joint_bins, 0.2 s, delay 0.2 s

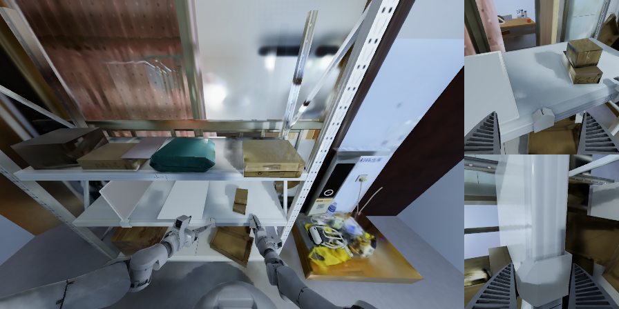R joints -50 -10 -36 -47 119 11 24, 542 -126 -16, 89 14 -44, -44 0 -90, 81. L joints 57 72 52 -115 -55 -7 23, 459 201 134, 76 -30 -58, -37 -93 0, 117. Base. Camera 56 26 838, 84 0 -54, 0 -100 1

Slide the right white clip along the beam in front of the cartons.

130 134 126 133 127 131 129 85 128 128 128 128 128 128 128 254 128 128 128
